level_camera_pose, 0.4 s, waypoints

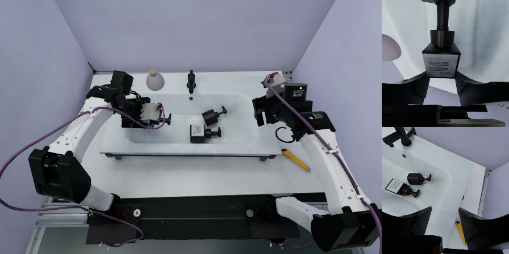R 276 618 437, -18 62 76, 92 -16 35, 70. L -213 686 457, 34 89 31, -7 36 -93, 63. Camera 854, 0 86 51, 100 0 0
R569655359482562576592484535070 L447672364534589531493536407063

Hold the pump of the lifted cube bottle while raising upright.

R546630350431524569544439566069 L469646366568553551481579442050
